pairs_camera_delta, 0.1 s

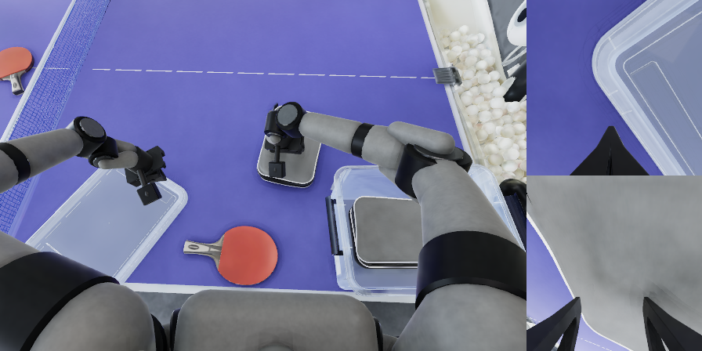R 93 -83 828, 45 21 87, -87 -9 48, 49. L -277 5 770, 25 37 90, -90 44 7, 0. Camera 775, 0 -42 -91

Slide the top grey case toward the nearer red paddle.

R: position x=+3 y=-1 z=-3 rotation rx=+0.0 ry=+0.5 rz=-0.1 grip=-29 | L: position x=+0 y=+0 z=+0
